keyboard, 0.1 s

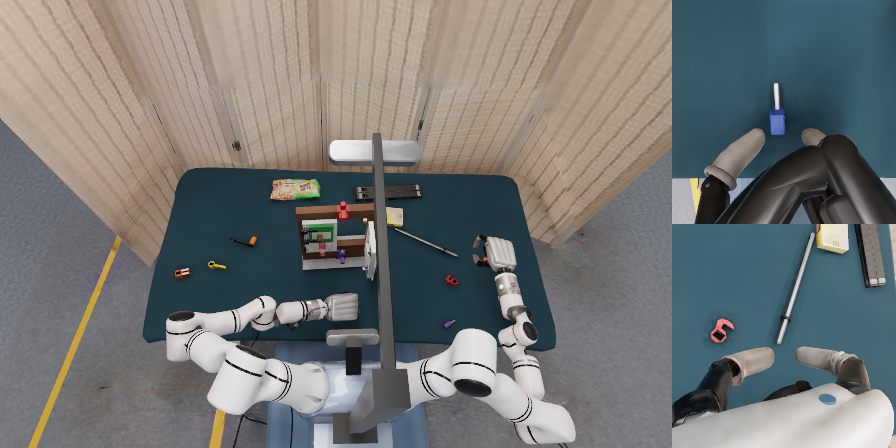R 450 1077 540, -30 85 44, 15 -41 90, 19, tips 14 96 115, 4 117 149, -8 78 94, -25 82 77, -43 76 77. L 28 1204 392, 0 100 5, 100 0 -1, 29, tips 20 94 119, 44 119 142, 34 75 79, 51 74 70, 61 80 51. Camera 1255, 0 86 51, 100 0 0

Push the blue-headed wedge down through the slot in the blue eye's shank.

R> z5 L> a1 f2 s1 k1 x2
